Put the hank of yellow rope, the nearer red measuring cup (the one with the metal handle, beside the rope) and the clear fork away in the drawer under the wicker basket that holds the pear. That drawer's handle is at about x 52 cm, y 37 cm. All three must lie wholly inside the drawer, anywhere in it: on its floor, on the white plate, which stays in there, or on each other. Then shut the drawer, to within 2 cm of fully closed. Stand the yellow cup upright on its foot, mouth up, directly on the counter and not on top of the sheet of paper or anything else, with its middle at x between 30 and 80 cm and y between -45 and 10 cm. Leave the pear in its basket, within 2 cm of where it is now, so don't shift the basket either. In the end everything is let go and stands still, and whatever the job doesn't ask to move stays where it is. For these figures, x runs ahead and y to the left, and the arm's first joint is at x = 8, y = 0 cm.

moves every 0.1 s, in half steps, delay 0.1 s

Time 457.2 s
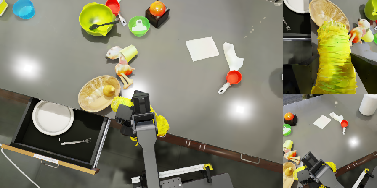C574 R478712295461582542527467590059

R366498449500458500490
R364502450500458500490
R365504452501460502490
R367508451499464503490
R367510451498466501490
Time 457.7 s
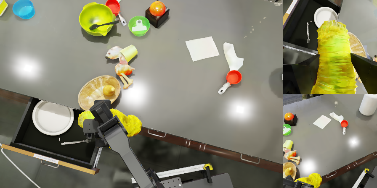C574 R444713282448581526494467594059

R368512448500468500490
R366514449501468502490
R366516449501472502490
R370520449499476503490
R371522450498478501490
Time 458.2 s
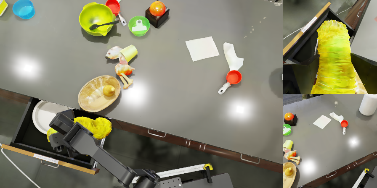C574 R411717269442581511470467589059

R393536461500482500490
R409550468501486502490
R438580484501494502490
R457598492500498500490
R481622504
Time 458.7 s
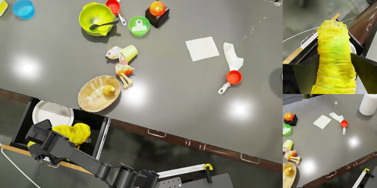C574 R391730262441580505461466586059

R494636510
R501642513500502500490
R501638513
R500610509
R500588504
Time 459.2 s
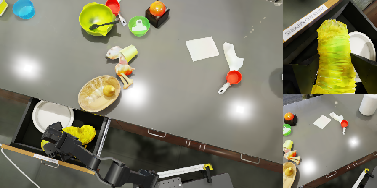C574 R391766264442581505462467587059

R498558501
R500544500
R501520502500502500528
R501506502500502500529
R502504499499502498527
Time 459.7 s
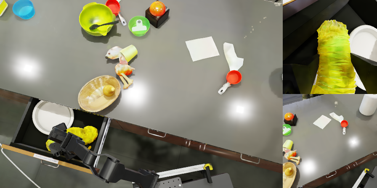C574 R390774265441580506463466586070

R503504498499500498506
hold
R502504499
hold
hold
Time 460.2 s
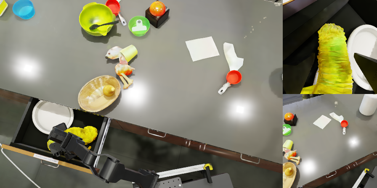C574 R390775265441581506463467587085

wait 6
R500476500
R502456499
R501412502
R503388498
R507366501
R512364500500502500500
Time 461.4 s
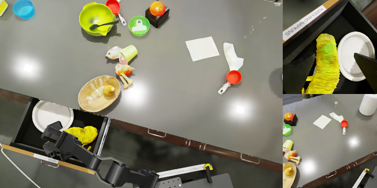C574 R390756265441581506463467587085

R533388509498510501500
R549410518499516503500
R580446533497526502500
R602464539497532502500
R624478550495540503500
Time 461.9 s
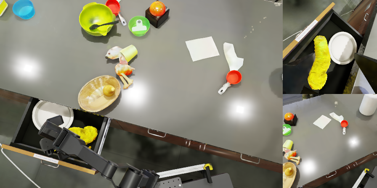C574 R402733269441580512475467591085

R635478553496544505500
R642482553494550506500
R642482553494552506500
R643484551494556506500
R644484552497558506500
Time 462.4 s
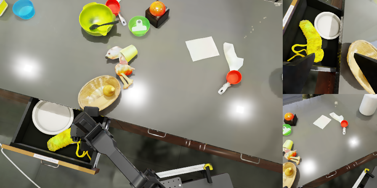C574 R440726284448578535520471594085

R646488551498560508500
R643488551498560508500
R645490550498564508500
R646488549499564507500
R648492548499564507500
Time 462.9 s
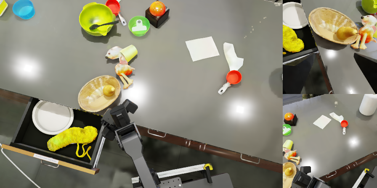C574 R476723297469576557568476569085

R647494546499564507500
R645494547502564508500
R647494546502562508500
R647494546505560509500
R646496544505558509500
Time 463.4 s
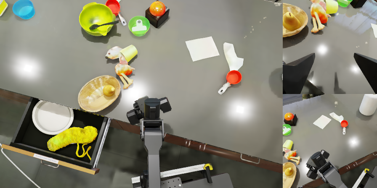C574 R509721307495574567594480528085

R646498544505554509500
R648498543506552506500
R647500542506548506500
R645500543507546505500
R645502543508542507500
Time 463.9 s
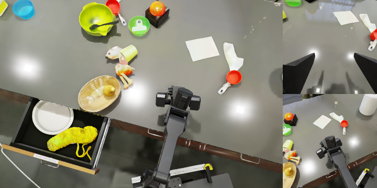C574 R550722319524571566597487479085

R644502541508540507500
R646504540508538507500
R648502539507536505500
R647506537507534505500
R647506537509534504500
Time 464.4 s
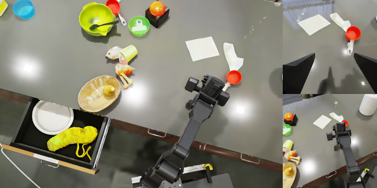C574 R587723329542568560585494448085

R632506536509530504500
R622506530508526502500
R590504521505518502500
R562504516504512503500
R527500508
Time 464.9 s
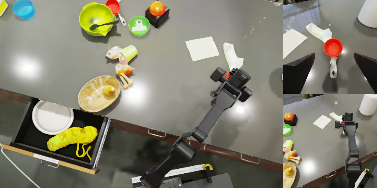C574 R612725336551566555574499432085

R510500501
hold
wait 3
R506514510502498499500
R515526519
R526548534503498496500
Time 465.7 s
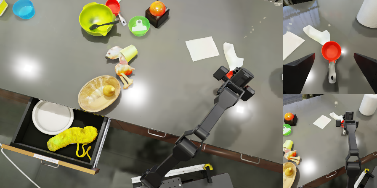C574 R615727338552566555573500431085

R533560543503496496500
R528556537
R522550527503498498500
R513538516
R508534509
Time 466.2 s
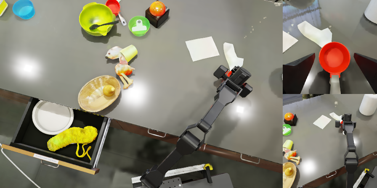C574 R621742346552564557574500433085

R502518503497500499495
R501504502499500498495
R501498502500500500492
R502498499500500500492
R500496500500500500492
